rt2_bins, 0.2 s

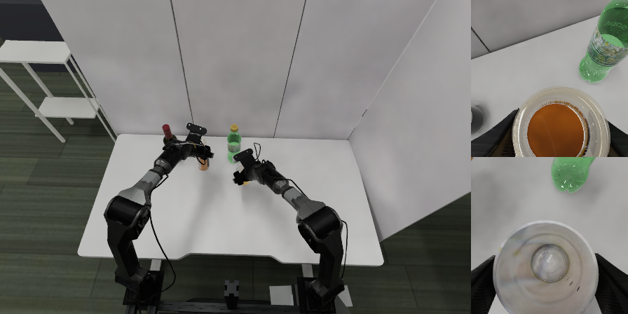R 417 -36 130, 45 29 -84, 55 -84 0, 73. L 481 140 195, 56 -21 -80, -35 -94 0, 53. Camera -112 -16 1055, 55 2 -84, 5 -100 1

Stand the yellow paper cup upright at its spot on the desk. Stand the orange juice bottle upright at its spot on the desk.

0 121 141 126 129 128 135 72 144 135 118 129 128 134 147
